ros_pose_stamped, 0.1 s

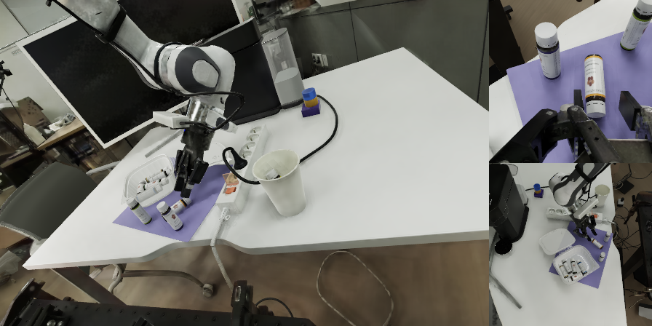R 429 -26 46, -59 47 -66, 62 78 -1, 43. Camera 38 -423 357, 76 40 -52, 22 -90 -38
pose: {position: {x: 0.4290, y: -0.0260, z: 0.0461}, orientation: {x: -0.303, y: -0.860, z: -0.134, w: 0.389}}
gripper: {position: 0.0431}

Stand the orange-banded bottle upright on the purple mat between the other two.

pose: {position: {x: 0.4297, y: -0.0266, z: 0.0466}, orientation: {x: -0.303, y: -0.859, z: -0.134, w: 0.389}}
gripper: {position: 0.0429}
